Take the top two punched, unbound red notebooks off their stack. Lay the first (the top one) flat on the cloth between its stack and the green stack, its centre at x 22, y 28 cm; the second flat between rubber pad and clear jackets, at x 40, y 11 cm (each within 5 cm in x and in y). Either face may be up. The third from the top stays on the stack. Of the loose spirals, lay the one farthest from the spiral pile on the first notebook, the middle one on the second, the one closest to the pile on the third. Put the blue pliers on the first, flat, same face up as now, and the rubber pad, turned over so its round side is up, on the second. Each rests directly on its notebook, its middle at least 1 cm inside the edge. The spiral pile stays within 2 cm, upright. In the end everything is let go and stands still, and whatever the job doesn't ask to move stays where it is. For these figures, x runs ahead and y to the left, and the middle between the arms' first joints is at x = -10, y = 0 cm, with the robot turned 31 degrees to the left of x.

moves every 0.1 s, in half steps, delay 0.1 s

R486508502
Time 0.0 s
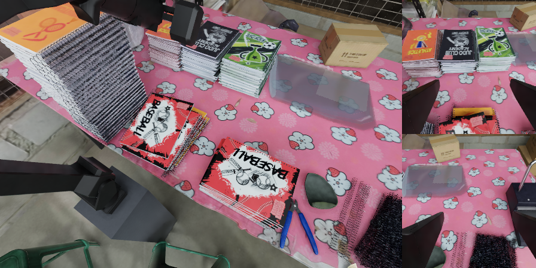C559 R620560277537562569587503451086 L488559358541562566585499447087

R471518502498500502500
R435538502493500507500
R411550502490500511500
R388560502485498516500
R380566503481496519500
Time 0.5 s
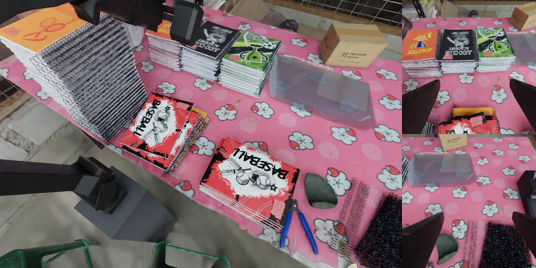C559 R605568278533568565587505452086 L488559358541562566585499447087

R374566504478496521500
R374566504476498523500
R372564504476498523500
R372564504478496521500
R382558503483496516500
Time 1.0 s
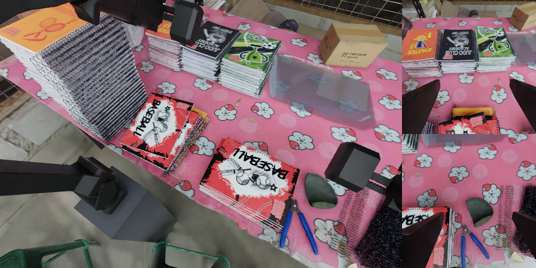C559 R574585278518584550587510452086 L488559359541562566585499447087

R390552505486498514500
R420536503491500509500
R449524504
R479510503
R494502501
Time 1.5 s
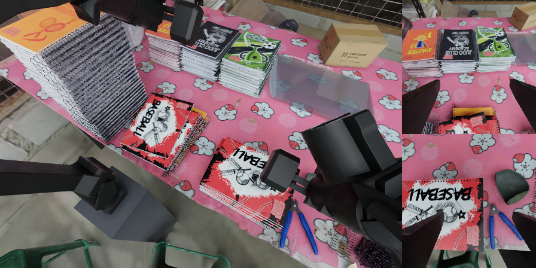C559 R554594279511590543587512452086 L488559359541562566585499447087

hold
hold
hold
R498516500491498507500
R498534502480496513500
R496558501466496521500
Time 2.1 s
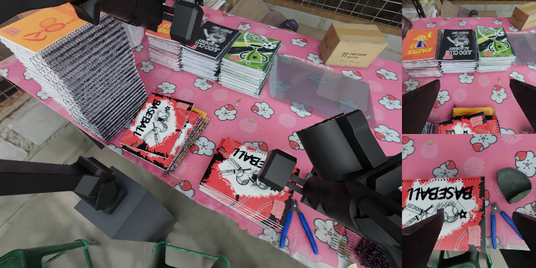C559 R553597279509592539587512452086 L488559359541563566585499447087

R494574501460494522500
R496566499473496516500
R498550500489498506500
R502528500
R504518499
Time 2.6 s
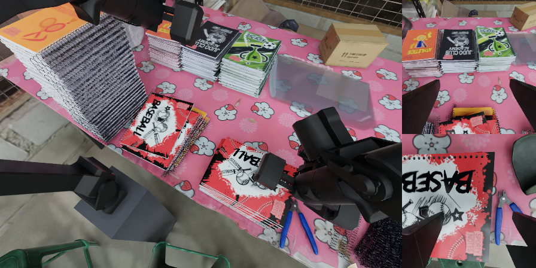C559 R553610279496598519586513451086 L488559359541563566585499447087

R513508492
R523504485
R529504482
R531504483
R529502480
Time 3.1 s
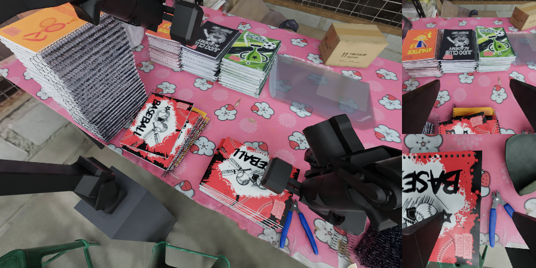C559 R556612277495598520586514451086 L488559359541563566585499447087

R529502482
R523498485
R514492490
R507488493
R500484498
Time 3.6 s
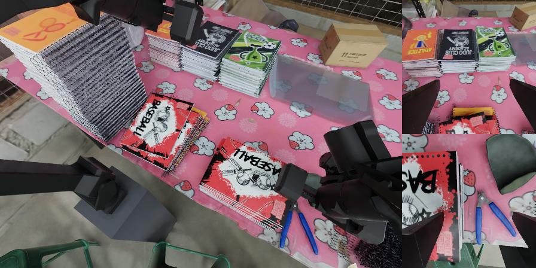C559 R562611274496598519586513451086 L488559359541563566585499447087

R500490500
hold
hold
hold
R491500507
R480500513
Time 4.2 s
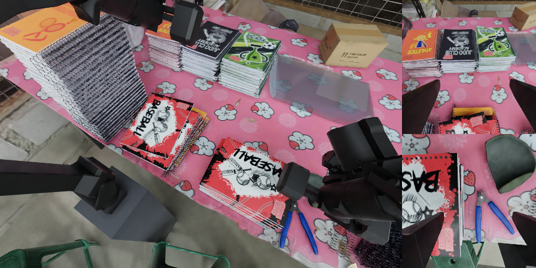C559 R562610274496598519586513451086 L488559359541563566585499447087

R464502523
R455502527
R464508523
R477514515
R493516505
